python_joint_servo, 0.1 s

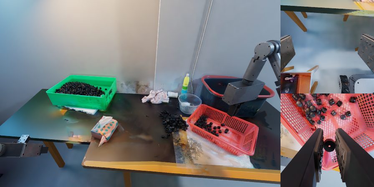R joints 138 -65 -78 -85 45 134 2, 557 -440 179, 0 0 -100, 29 -96 0, 13. L joints 95 112 -87 -137 6 95 -11, 429 454 79, 55 2 -83, 1 -100 -2, 78. Torso joints 114. Base. Camera 80 0 606, 83 0 -55, 0 -100 0
right.servo_j([2.409, -1.136, -1.366, -1.487, 0.787, 2.345, 0.038])
right.gripper.move(0.013)
left.servo_j([1.652, 1.951, -1.525, -2.385, 0.110, 1.653, -0.190])
left.gripper.move(0.078)
torso.move(0.114)
base.move(0.000, 0.000, 0.000)

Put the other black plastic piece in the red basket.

right.servo_j([2.384, -1.131, -1.405, -1.479, 0.816, 2.280, 0.047])
right.gripper.move(0.008)
